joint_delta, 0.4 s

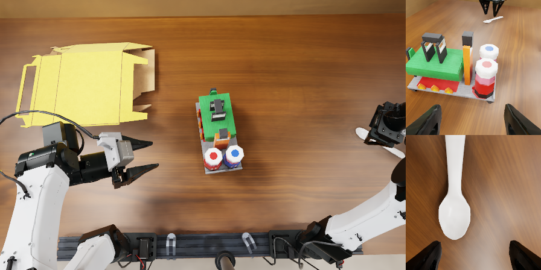R joints -38 117 87 -64 -1 81, 295 -464 60, -4 7 -100, -87 49 7, 58. L joints 19 70 41 -64 72 91, 207 145 196, 27 -91 -31, -96 -29 1, 52. Camera 61 29 791, 31 -1 -95, -2 -100 0

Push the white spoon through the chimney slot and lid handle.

R561473535474599622501 L500500500500500500499
